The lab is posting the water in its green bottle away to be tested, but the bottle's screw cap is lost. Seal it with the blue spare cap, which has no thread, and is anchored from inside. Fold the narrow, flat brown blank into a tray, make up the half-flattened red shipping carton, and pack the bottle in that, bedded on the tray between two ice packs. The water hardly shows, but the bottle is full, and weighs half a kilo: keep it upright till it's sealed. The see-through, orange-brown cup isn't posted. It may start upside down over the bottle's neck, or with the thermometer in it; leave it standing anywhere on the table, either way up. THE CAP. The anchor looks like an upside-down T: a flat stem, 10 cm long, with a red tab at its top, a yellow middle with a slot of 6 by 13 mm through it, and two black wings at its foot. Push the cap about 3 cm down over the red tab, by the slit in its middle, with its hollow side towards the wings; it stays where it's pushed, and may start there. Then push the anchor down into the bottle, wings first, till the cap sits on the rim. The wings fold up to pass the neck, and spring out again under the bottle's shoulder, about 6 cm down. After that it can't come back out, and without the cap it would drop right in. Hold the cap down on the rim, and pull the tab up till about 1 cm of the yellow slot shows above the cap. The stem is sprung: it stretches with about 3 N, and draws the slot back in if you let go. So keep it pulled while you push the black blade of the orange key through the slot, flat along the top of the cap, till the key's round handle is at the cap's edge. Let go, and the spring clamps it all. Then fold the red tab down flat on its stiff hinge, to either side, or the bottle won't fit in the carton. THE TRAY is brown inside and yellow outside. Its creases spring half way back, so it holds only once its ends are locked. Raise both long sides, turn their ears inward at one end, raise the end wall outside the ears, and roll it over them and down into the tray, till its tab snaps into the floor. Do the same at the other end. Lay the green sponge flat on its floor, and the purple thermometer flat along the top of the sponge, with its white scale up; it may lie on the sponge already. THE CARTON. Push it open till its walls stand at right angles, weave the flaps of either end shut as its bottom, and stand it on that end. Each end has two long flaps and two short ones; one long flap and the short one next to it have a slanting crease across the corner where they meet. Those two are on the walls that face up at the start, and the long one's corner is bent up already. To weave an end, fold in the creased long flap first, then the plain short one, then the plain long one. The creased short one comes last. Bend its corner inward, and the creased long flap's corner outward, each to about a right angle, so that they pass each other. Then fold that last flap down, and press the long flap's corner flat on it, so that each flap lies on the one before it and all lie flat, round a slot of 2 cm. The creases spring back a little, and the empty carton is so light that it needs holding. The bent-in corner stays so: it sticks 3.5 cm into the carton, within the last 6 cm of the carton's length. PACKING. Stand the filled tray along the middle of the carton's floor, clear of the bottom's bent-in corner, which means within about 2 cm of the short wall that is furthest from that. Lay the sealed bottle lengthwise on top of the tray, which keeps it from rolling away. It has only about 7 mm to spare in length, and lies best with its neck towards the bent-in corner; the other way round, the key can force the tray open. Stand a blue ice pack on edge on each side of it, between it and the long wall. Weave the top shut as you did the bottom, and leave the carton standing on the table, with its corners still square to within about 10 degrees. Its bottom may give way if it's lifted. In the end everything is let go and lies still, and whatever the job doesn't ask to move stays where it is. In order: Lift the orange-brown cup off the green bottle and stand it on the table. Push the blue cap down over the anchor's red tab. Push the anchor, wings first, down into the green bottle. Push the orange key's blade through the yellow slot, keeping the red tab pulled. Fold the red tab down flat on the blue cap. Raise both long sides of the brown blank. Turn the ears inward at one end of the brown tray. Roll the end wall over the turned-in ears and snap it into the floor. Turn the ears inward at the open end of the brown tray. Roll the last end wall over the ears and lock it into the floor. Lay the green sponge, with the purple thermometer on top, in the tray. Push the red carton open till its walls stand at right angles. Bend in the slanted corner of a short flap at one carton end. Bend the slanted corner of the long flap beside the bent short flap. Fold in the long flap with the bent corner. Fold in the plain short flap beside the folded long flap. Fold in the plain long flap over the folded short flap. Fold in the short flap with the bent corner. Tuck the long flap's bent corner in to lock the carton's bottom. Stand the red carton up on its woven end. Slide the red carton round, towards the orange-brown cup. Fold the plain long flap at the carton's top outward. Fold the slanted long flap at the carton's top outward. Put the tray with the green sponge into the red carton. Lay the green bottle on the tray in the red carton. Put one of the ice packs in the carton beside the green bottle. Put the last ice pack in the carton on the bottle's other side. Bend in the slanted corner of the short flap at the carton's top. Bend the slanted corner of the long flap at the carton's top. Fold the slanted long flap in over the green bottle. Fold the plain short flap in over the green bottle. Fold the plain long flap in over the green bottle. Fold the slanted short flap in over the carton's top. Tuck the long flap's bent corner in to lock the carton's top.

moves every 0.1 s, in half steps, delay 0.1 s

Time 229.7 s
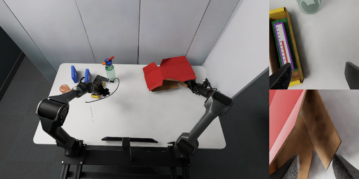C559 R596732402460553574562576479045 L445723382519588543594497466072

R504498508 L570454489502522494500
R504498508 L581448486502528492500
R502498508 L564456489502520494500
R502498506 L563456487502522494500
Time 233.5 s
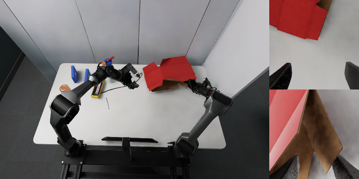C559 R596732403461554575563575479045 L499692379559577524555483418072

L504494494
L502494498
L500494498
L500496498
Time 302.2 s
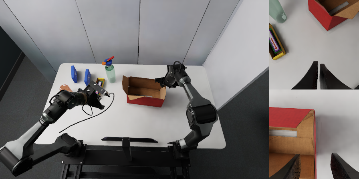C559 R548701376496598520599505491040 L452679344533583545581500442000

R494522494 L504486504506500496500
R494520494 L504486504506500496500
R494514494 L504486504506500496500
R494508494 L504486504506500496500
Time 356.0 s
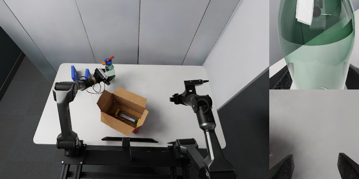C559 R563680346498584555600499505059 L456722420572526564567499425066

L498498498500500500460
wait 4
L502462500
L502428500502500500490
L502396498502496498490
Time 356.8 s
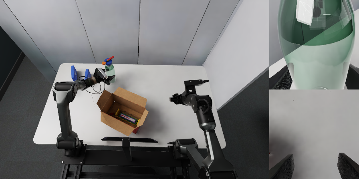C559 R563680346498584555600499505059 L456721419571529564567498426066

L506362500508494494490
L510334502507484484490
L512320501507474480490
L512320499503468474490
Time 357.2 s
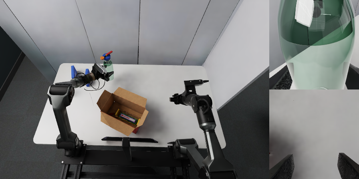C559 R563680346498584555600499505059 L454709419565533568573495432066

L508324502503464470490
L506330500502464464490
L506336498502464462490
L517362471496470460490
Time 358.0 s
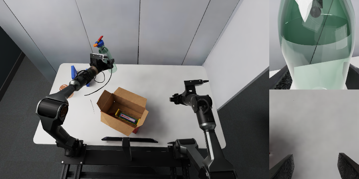C559 R563680346498584555600499505059 L458679413543531584588467467066

L534446426489494475490
L542444420491496474490
L544442420491498474490
L544442418491498474490
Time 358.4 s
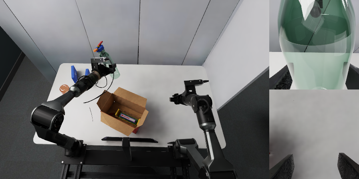C559 R563680346498584555600499505059 L462680401541538583587455477066

L535444438495498478490
L535446438493502482490
L537448432491504482490
L531448444493504484490
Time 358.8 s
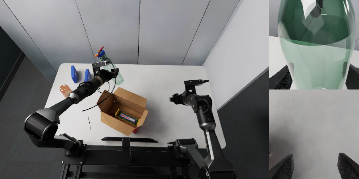C559 R563680346498584555600499505059 L467679390541544580584447487066

L535448438493506480490
L539448432493506476490
L540448424493506472490
L537446440501506476490
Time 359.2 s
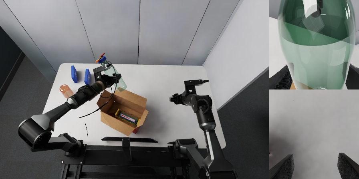C559 R563680346498584555600499505059 L471679378543551574579439496066

L537448442497504474490
L539448436493506474490
L541448430489506475490
L542450426485506475490
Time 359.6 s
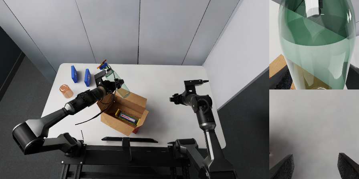C559 R563680346498584555600499505059 L476679367548555569573432503066

L544452422483506475490
L541450430485506475490
L543446430481506475490
L547442428477506475490
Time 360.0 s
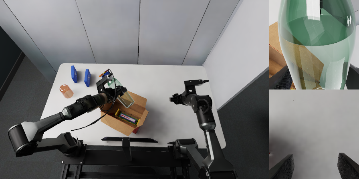C559 R563680346498584555600499505059 L481680353552562559569429515066

L541442442483506477490
L534452458479498481490
L529464471475490485490
L523474483471484489490
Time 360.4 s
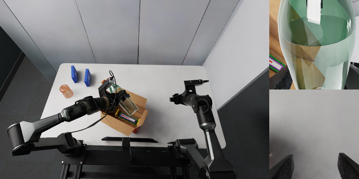C559 R563680346498584555600499505059 L485680343554570547565430530066

L522486491470482493490
L520492497470480495490
L518494501470478495490
L516494507470476495490
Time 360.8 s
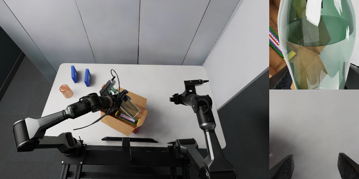C559 R563680346498584555600499505059 L486683339547580537561440552066

L513496511470476497490
L511498513470474497490
L511502511468474500490
L511510511468474500490
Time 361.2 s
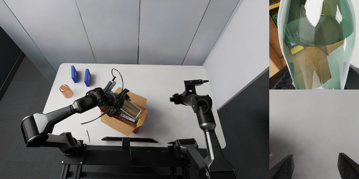C559 R563680346498584555600499505059 L486688338539589525554456572066

L511516511468476500490
L511504511482484497490
L511502511492490494490
L511500513500494492490
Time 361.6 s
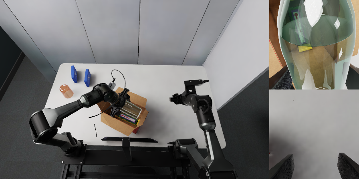C559 R563680346498584555600499505059 L486694338532594512546473585066

L511502513502496492490
L511504513504496494490
L511504515504498494490
L511502515506498494490
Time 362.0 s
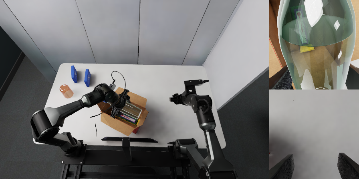C559 R562680346498584555600499505059 L486697338532594511544475586066

L511500515506498492490
L511500513506498492490
L511496513506498494490
L511492515506498494490
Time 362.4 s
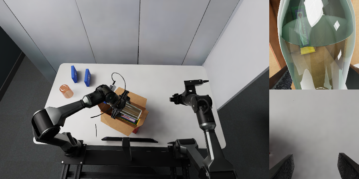C559 R562680346498584555600499505059 L486700338532594510543476587066

L511486515506500494490
L511484515506500492490
L511484513506500492490
L509484514508500494490
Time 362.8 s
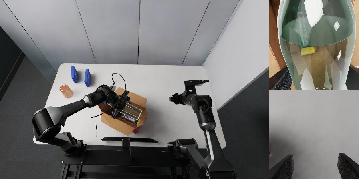C559 R562680346498584555600499505059 L486700338532594510543477587066

L509484516508500494490
L509484514508500494490
L509482514508500494490
L509482514508500494490
L509482516508500494490
L509482516508500494490
L509482514508500494490
L509482514508500494490
L509482516508500494490
L509482516508502494490
L515504519502502496490
L519526525494500498490
L519544523488500501490
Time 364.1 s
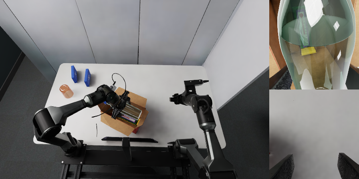C559 R562680346498584555600499505059 L486702338531595508543479588066

L517550521484500503490
L517546519486502503490
L515540517486502503490
L513536515490502500490
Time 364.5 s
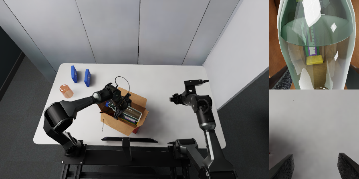C559 R562680346498584555600499505059 L487714339525597496543492590066

L511534513492502498490
L511532511
L511528513
L509520514504500496490
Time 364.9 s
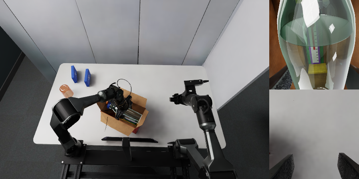C559 R562680346498584555600499505059 L488722339523597490544499590066

L507516512
L507512512
L506512510504500496490
L506506508504500496490
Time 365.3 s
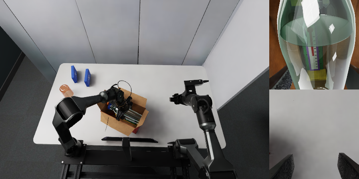C559 R562680346498584555600499505059 L488726339523597490543499590066

L504506508504502496490
L504506508504502496490
L506508508504502496490
L506504508
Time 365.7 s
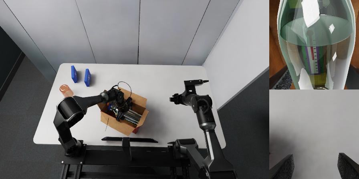C559 R562680346498584555600499505059 L488729339523597490544499590066

L506498508
L504498508
L504498508
L504498508
L504498508
L504498508
L504498508
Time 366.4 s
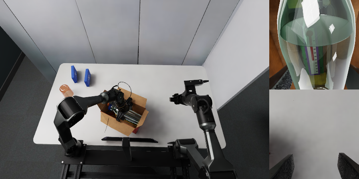C559 R562680346498584555600499505059 L488729339524597490544498590066

L502498506
L502498506
L500498506
L500498504
L500498504
L500500504
L500498504
L500498504
L500498506
L500498504
L500498504
L498502500
L496506496498500502490
L494508492
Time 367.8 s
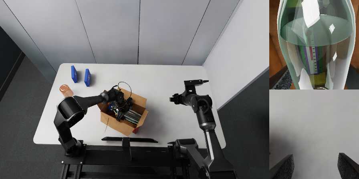C559 R562680346498584555600499505059 L489729340524597490544498590066

L494508494
L494508494
L494506494
L494508494
L494508494
L494506494
L494506494
L494508494
L494508494
L494508494
L494506494
L494506494
L494506494
L494506494
L494506494
L492510492496500504517
L490512491494500504517
L490512491496500504515
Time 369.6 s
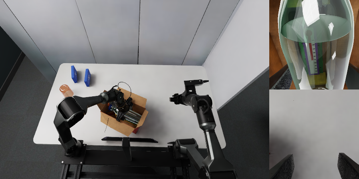C559 R562680346498584555600499505059 L488729339525596490544498590074

L492512492
L492512492
L490512494
L490512494
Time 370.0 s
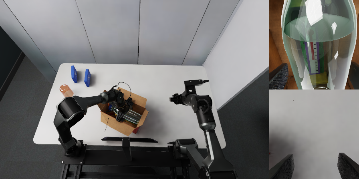C559 R562680346498584555600499505059 L488729339525596490543498590082

L490512494
L492512492
L492512492
L492510494
L490510494
L492510494
L492510494
L492510494
L490510494
L490510494
L492510494
L492510494
L492510492
L490510492496500504500
L492482494496500504500
L496452498496500504500
L498416498502500498500
L502386504507502488500
L504370506517500475500
L502364506523500469500
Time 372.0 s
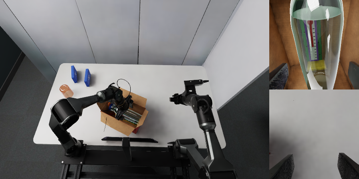C559 R562680346498584555600499505059 L489718339528596492543495590082

L491378526531504470500
L478394543533508474500
L465426562533512486500
L463448572536512494500
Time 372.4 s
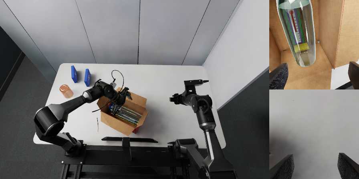C559 R562680346498584555600499505059 L487700344542590506543474586082

L467460572532512498500
L468460576534512502500
L466456582536512504500
L468456580536512504500
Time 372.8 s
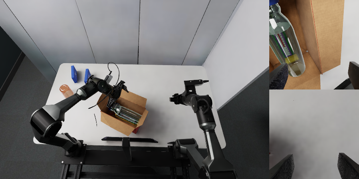C559 R562680346498584555600499505059 L481696355544588517548461579082

L466456580536514506500
L464456582536514508500
L468460578533512510500
L468462580533512512500
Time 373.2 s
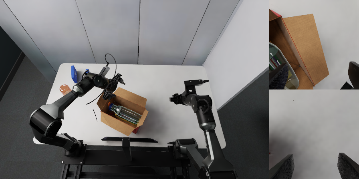C559 R562680346498584555600499505059 L476690366543585530554449567082

L464464582533514514500
L466466576531512515500
L466464578533514516500
L464462582533514518500
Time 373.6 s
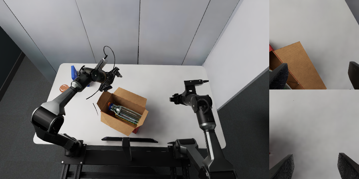C559 R562680346498584555600499505059 L470687378540583540562444555082

L468464574529512517500
L453480566525512521500
L441496561523512525500
L437502555519512525500
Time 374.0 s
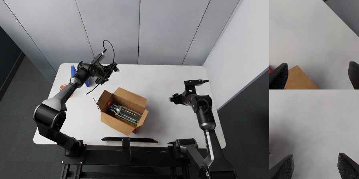C559 R562680346498584555600499505059 L464684388535580548571444542082

L432512547515512527500
L428522540511512527500
L424530536509512530500
L443524525505508522500
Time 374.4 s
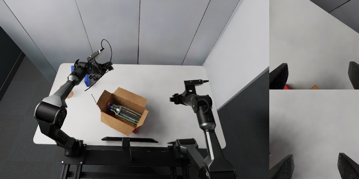C559 R562680346498584555600499505059 L453688395527581552581452533082

L443528523503508522500
L437530525503508524500
L425536530503510528500
L441528523503508522500
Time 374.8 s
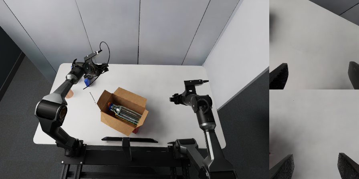C559 R562680346498584555600499505059 L444694399520583551588461529082

L441528523501510522500
L435530525501510522500
L423536530499512526500
L441524523501510520500
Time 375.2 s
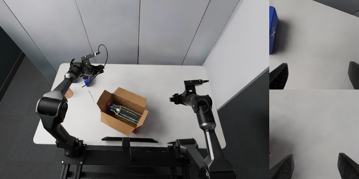C559 R562680346498584555600499505059 L434700402513585550593472524082

L441526523501510520500
L437526527501512522500
L427532530499512524500
L441522525499510520500
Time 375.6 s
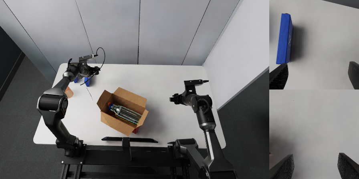C559 R562680346498584555600499505059 L424706405507587548597482518082

L449512525501510518500
L457504526503510516500
L459504526505508514500
L461502522505506512500
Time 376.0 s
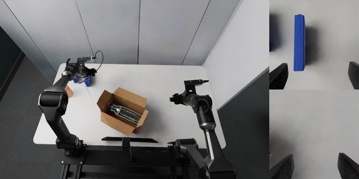C559 R562680346498584555600499505059 L417711407502589546599491513082

L467500520504506510500
L473498517502504508500
L477496517502504508500
L479494517502504508500
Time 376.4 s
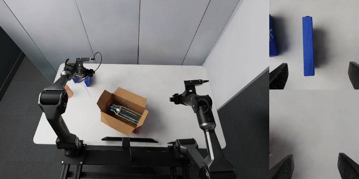C559 R562680346498584555600499505059 L413714408500589546599495510082

L477494517502504508500
L477494517502504508500
L481492515504502506500
L487490513
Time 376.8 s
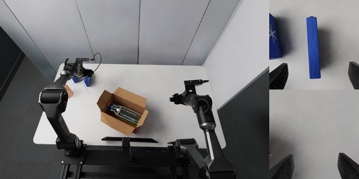C559 R562680346498584555600499505059 L410715409498589545600498508082

L491486512
L492488510
L492488510
L492488510
L492488508
L492488510
L492488510
L492488510
L492488510
L492488508
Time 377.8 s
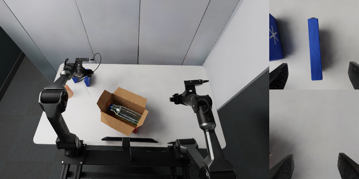C559 R562680346498584555600499505059 L410715410498589546600499507082

L494490508
L496494504
L498494504
L498494504
L498494504
L498496502
L498496502
L498496502
L498496502
L498496502
L498496502
L498496502
hold
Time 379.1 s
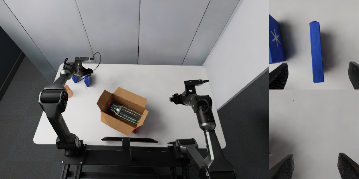C559 R562680346498584555600499505059 L409714411497588547600500507082

hold
hold
hold
L498526510498500500468
L497546520498500500468
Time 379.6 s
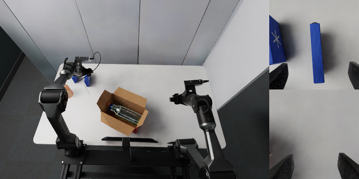C559 R562680346498584555600499505059 L409714411497588547600500507075

L497556526500500500482
L497544524
L499530524
L499522522
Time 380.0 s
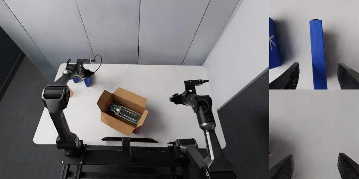C559 R562680346498584555600499505059 L408723414497589545600500507051

L499518520
L501516516
L501514514
L501512514
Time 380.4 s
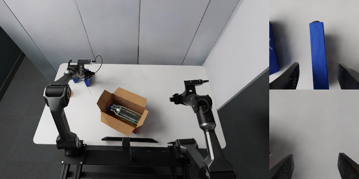C559 R562680346498584555600499505059 L408726416497589546600500507051

L501512514
L501512514
L501508514
L500504510
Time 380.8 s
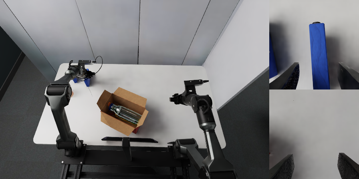C559 R562680346498584555600499505059 L408729417496589546600500507051

L502500508
L500498506
L502496506
L502496504
L502496504
L502498504
L502496504
L502496504
L500498504
L502498504
L502496504
L502498504
L502496504502500498492
L504494506502500498492
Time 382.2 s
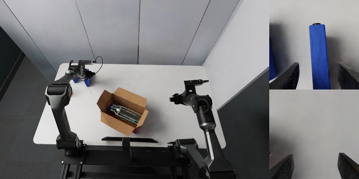C559 R562680346498584555600499505059 L408730418496589546600500507049

L502496506502500500485
L502498504502498498485
L502500502500498498485
L504500500500498498485
